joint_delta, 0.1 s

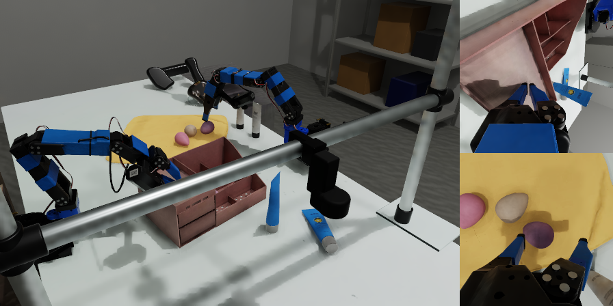R joints 64 41 -39 67 -77, 278 -164 81, 30 18 -94, 64 -76 6, 61. L joints 5 -23 34 34 2, -55 60 115, -15 -69 -71, -15 -69 71, 6. Camera -674 271 554, 76 -41 -51, -47 -88 0

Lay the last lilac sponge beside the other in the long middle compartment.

R503502495504504501 L497508513501498499
